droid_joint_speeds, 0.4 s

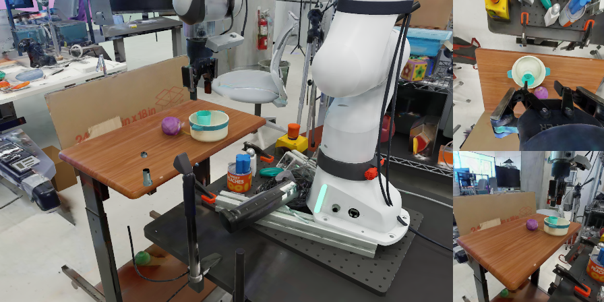R joints -3 1 -2 -139 1 139 -15, 481 -42 142, -2 2 -100, -16 99 2, 69. Camera -257 693 509, 58 -67 -47, -75 -66 0

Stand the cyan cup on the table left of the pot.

[-0.03, 0.11, -0.02, 0.02, 0.01, 0.10, -0.09, 0.20]
